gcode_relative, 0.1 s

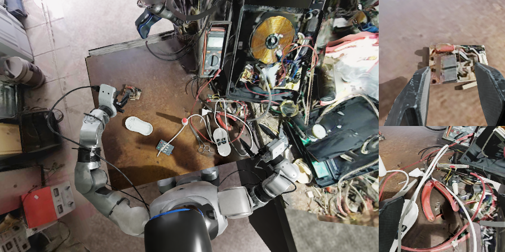R 161 -287 106, 90 35 -27, 35 -94 -4, 82. L 443 147 54, 63 -45 -63, -57 -82 0, 35. Camera 199 -59 705, 8 -3 -100, -26 -96 1

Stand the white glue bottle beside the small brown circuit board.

T2 G91 G1 X-0.1 Y-1.3 Z0.1 A0.0 B0.1 C-0.4 S36.0
